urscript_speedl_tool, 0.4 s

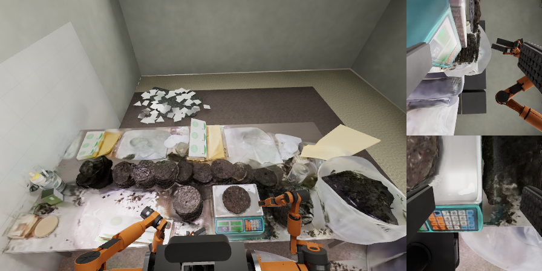R 366 1135 458, -3 96 28, 100 4 -1, 72. L -21 1245 346, 89 -5 45, -5 -100 -1, 72. Camera 1447, -2 73 69, 100 3 0

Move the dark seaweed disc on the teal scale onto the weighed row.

speedl(in_tool([0.000, 0.000, 0.000, 0.00, 0.00, 0.00]), a=5) # right
rq_move(2) # right
speedl(in_tool([-0.054, -0.008, 0.125, 0.05, 0.40, 0.02]), a=5) # left
rq_move(1) # left
